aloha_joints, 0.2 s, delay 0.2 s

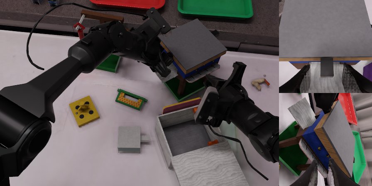R joints 22 87 -41 -21 -17 -48, 391 -113 185, 80 43 -42, 53 -18 83, 14. L joints -25 116 -98 -36 39 49, 463 0 177, 42 -56 -72, -80 -60 0, 41. Camera 2 15 752, 51 6 -86, 11 -99 0
[-0.432, 2.032, -1.704, -0.622, 0.680, 0.861, 0.41, 0.376, 1.527, -0.724, -0.358, -0.304, -0.839, 0.14]

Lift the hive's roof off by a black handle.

[-0.435, 2.035, -1.718, -0.621, 0.678, 0.854, 0.40, 0.428, 1.459, -0.735, -0.321, -0.149, -0.498, 0.14]
